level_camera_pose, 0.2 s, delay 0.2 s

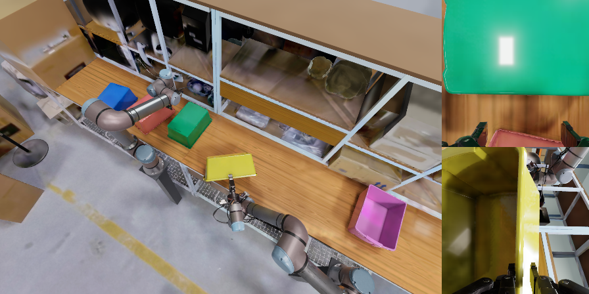R 61 1277 488, -12 -8 99, 1 -100 -8, 20. L -353 1284 1070, 0 100 -1, -52 0 -86, 88. Camera 1479, 0 88 48, 100 0 0
R515819372488492599501400492020 L412821517500600499448500414088

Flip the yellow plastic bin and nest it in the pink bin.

R515810372488492599501400492000 L412821517500600500449500414088
